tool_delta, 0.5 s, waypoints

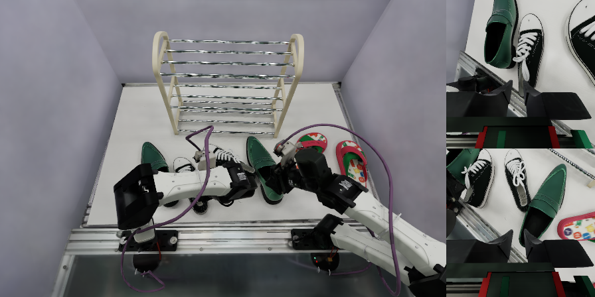R 162 715 289, -60 64 48, 74 20 64, 29. L -96 738 261, -58 67 47, 81 37 46, 24. Camera 855, 0 86 50, 100 0 0

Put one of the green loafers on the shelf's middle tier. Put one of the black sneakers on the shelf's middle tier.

R482502515500500500499 L483503507501500500499
